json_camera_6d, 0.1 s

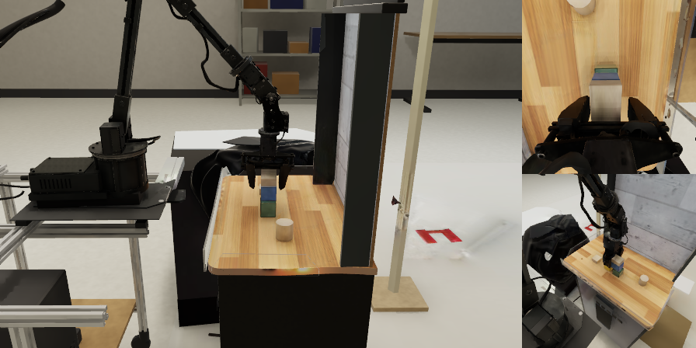R 11 13 833, -2 94 34, -100 -3 0, 45. Camera 359, 0 -94 -35
{"arm": {"position": [0.011, 0.013, 0.833], "rotation": [-0.013, 0.336, -0.942, -1.000, -0.027, 0.004], "gripper": 0.045}}

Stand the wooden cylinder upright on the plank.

{"arm": {"position": [0.019, -0.021, 0.808], "rotation": [-0.011, 0.341, -0.940, -1.000, 0.012, 0.016], "gripper": 0.046}}
